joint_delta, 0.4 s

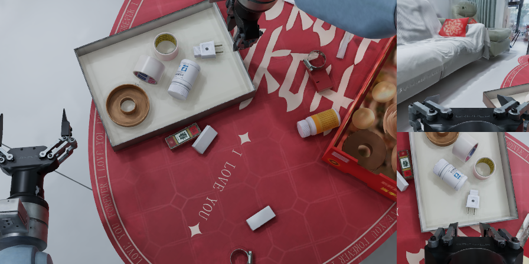R joints 46 67 -113 66 59 -16 -46, 596 -177 73, 5 13 -99, 100 -3 4, 40. L joints 73 -80 -31 -114 -8 24 7, 534 198 127, 94 -17 -29, -18 -98 -1, 104. Camera 164 7 1101, 26 -7 -96, -26 -97 0

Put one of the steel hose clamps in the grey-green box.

R515448493530414558468512
